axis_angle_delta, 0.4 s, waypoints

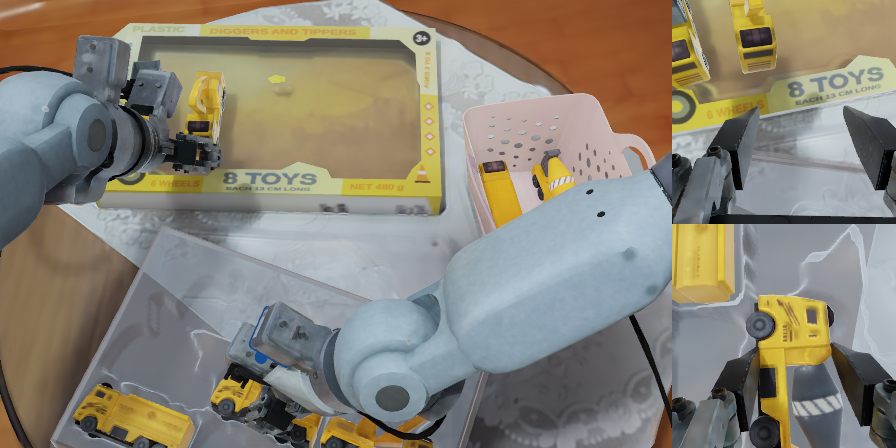R 410 72 41, 32 39 -86, 78 -63 0, 47. L 667 61 150, 39 -39 -84, -51 -85 16, 55. Camera 99 71 931, 48 -15 -86, -30 -95 0

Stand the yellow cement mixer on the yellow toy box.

right position: -0.1 -0.1 3.0; rotation: -0.61 0.16 0.77 0.6; gripper: 0.3
left position: -2.6 0.5 1.3; rotation: -0.40 0.42 -0.82 7.7; gripper: 5.6
